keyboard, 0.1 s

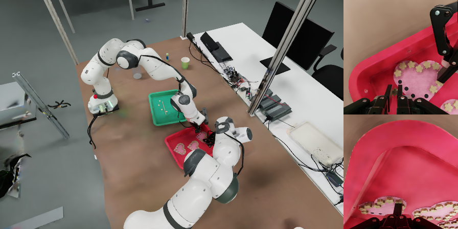R 226 1173 677, -56 76 32, -50 0 -87, 0. L 195 1167 756, 36 93 1, 0 1 -100, 11. Camera 1196, 0 79 61, 100 0 0

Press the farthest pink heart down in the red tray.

L> s1 x11
